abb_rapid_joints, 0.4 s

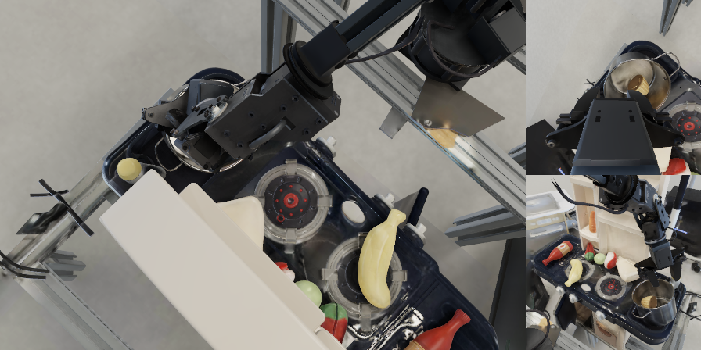R joints -15 2 32 -28 52 145, 256 -139 100, 0 -40 -92, -58 75 -32, 33. Camera 321 13 751, -11 -10 -99, -66 75 0
MoveAbsJ [-15.4,2.1,31.8,-27.7,52.3,145.1], vmax, fine, tool0;
g_MoveTo 32.6;

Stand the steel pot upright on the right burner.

MoveAbsJ [-16.9,3.3,29.1,-27.0,53.3,149.9], vmax, fine, tool0;
g_MoveTo 31.2;
